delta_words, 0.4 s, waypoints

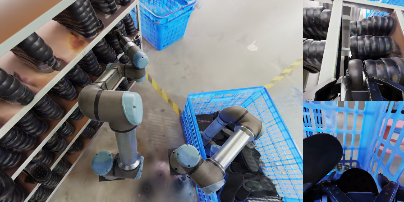R 417 1314 -42, -12 42 -90, -99 -10 9, 88. L -226 646 810, -53 13 84, 13 99 -7, 29. Camera 1452, -2 88 47, 100 2 0

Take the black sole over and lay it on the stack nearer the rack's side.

R left 3 down 6 near 5 tipaway 5 cw 1 tipleft 1 L down 2 tipright 1 close 10
